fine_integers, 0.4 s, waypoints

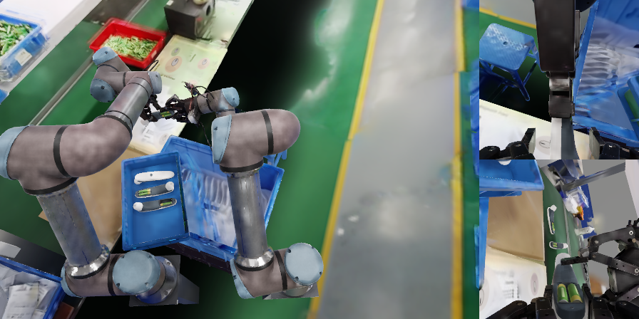R 635 228 237, 9 92 -37, 24 34 91, 35. L 638 268 225, -11 -36 -93, -99 13 6, 63. Camera -127 -50 1181, 49 -2 -87, -5 -100 0
63500,22802,23696,-3878,-25201,-17238,3536,63848,26831,22531,18642,-20929,2863,6338

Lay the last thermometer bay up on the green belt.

63491,22807,23727,-12164,-18873,-13536,0,63969,26724,22247,18681,-20859,2891,6274
